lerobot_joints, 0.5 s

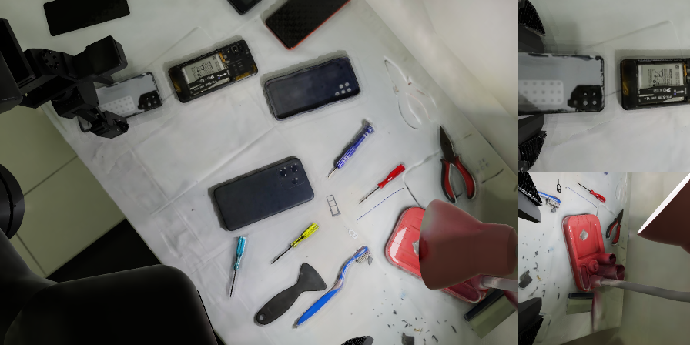R joints 57 -9 -3 -145 -6 26 4, 279 -219 127, 83 14 -54, 16 -99 -1, 82. L joints 57 41 28 -130 31 53 -15, 178 409 19, 32 -11 -94, -32 -95 0, 70. Camera 203 24 1022, 9 12 -99, 79 -62 0
{"right_j1.pos": 56.6, "right_j2.pos": -9.3, "right_j3.pos": -2.9, "right_j4.pos": -144.6, "right_j5.pos": -6.2, "right_j6.pos": 25.5, "right_j7.pos": 3.6, "right_grip.pos": 100, "left_j1.pos": 57.1, "left_j2.pos": 41.1, "left_j3.pos": 27.9, "left_j4.pos": -130.4, "left_j5.pos": 31.4, "left_j6.pos": 53.4, "left_j7.pos": -14.5, "left_grip.pos": 85}

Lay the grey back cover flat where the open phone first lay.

{"right_j1.pos": 56.6, "right_j2.pos": -9.3, "right_j3.pos": -2.9, "right_j4.pos": -144.6, "right_j5.pos": -6.2, "right_j6.pos": 25.5, "right_j7.pos": 3.6, "right_grip.pos": 100, "left_j1.pos": 55.3, "left_j2.pos": 41.4, "left_j3.pos": 24.3, "left_j4.pos": -127.0, "left_j5.pos": 30.0, "left_j6.pos": 50.8, "left_j7.pos": -14.0, "left_grip.pos": 72}
